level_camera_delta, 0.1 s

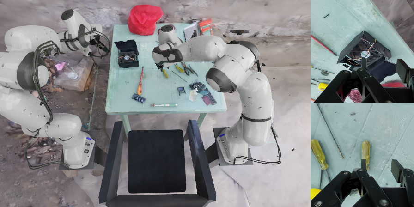R 63 1035 774, 1 100 -2, -91 0 -41, 47. L -332 903 830, 24 94 25, -73 1 68, 55. Camera 1135, 0 90 44, 100 0 0

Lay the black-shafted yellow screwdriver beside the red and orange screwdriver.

R531494518501489501499 L500500500500500500499
